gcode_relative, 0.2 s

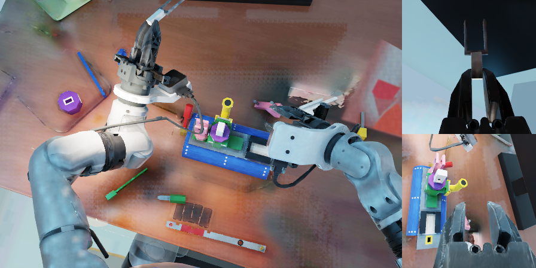R 321 -53 206, 34 75 -57, 88 -4 47, 25. L 412 171 224, 87 -6 50, 37 73 -57, 12. Camera 97 3 961, 22 6 -97, 26 -96 0

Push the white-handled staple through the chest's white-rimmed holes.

T1 G91 G1 X0.5 Y0.4 Z-0.6 A0.0 B0.0 C0.0 S24.9
T2 G91 G1 X-2.6 Y-29.7 Z7.2 A10.5 B-4.1 C-8.0 S0.0
